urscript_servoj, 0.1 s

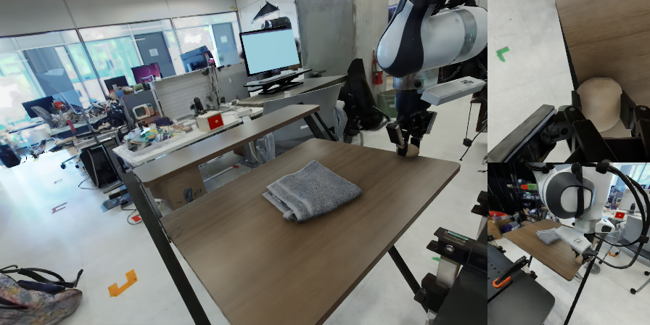R joints -16 47 -8 -109 12 157 -17, 553 -247 20, 0 0 -100, 26 97 0, 40. Camera 285 416 341, 80 -45 -40, -56 -80 -21
servoj([-0.2809, 0.8198, -0.1311, -1.9098, 0.2105, 2.7368, -0.3032])
rq_move(138)

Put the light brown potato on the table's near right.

servoj([-0.2852, 0.8105, -0.1297, -1.9127, 0.2112, 2.7238, -0.3072])
rq_move(255)
